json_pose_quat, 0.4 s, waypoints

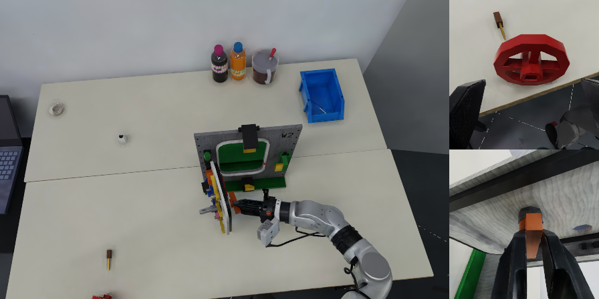R 325 -15 184, 27 94 -20, 39 8 92, 11. L 105 367 55, 82 -28 -50, -33 -95 0, 81. Camera 79 22 1017, 44 -2 -90, -8 -100 -2
{"right": {"position": [0.325, -0.015, 0.184], "rotation": [0.027, -0.241, -0.736, -0.632], "gripper": 0.011}, "left": {"position": [0.105, 0.367, 0.055], "rotation": [0.083, 0.855, -0.143, 0.491], "gripper": 0.081}}

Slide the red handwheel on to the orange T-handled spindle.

{"right": {"gripper": 0.000}, "left": {"position": [0.108, 0.366, 0.055], "rotation": [0.086, 0.854, -0.145, 0.493], "gripper": 0.083}}
